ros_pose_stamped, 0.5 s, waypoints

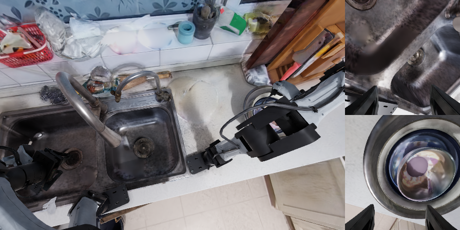R 48 -501 367, 6 -6 -100, 27 -96 8, 59. L 161 279 316, 21 -29 -93, 59 -72 36, 59. Camera -1 -2 907, 31 -20 -93, -37 -93 7
right_pose: {position: {x: 0.0484, y: -0.5012, z: 0.3672}, orientation: {x: 0.990, y: 0.136, z: 0.026, w: 0.035}}
right_gripper: {position: 0.0590}
left_pose: {position: {x: 0.1613, y: 0.2795, z: 0.3161}, orientation: {x: 0.925, y: 0.331, z: 0.052, w: 0.178}}
left_gripper: {position: 0.0593}

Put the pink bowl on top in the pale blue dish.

right_pose: {position: {x: 0.0503, y: -0.4992, z: 0.3661}, orientation: {x: 0.990, y: 0.136, z: 0.033, w: 0.021}}
right_gripper: {position: 0.0598}
left_pose: {position: {x: 0.1614, y: 0.2794, z: 0.3163}, orientation: {x: 0.925, y: 0.330, z: 0.053, w: 0.178}}
left_gripper: {position: 0.0599}
